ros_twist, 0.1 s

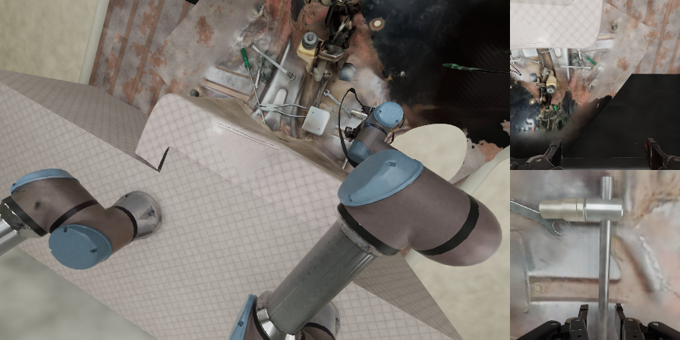R 499 -241 37, -34 -4 -94, 13 -99 0, 31. L 374 368 922, 50 2 -87, 0 100 2, 87. Camera 471 -31 1105, -27 11 -96, 43 -88 -22

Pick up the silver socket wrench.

right_twist: {linear: {x: -0.005, y: 0.000, z: -0.013}, angular: {x: 0.00, y: 0.00, z: 0.00}}
right_gripper: {position: 0.031}
left_twist: {linear: {x: 0.000, y: 0.000, z: 0.000}, angular: {x: 0.00, y: 0.00, z: 0.00}}
left_gripper: {position: 0.087}
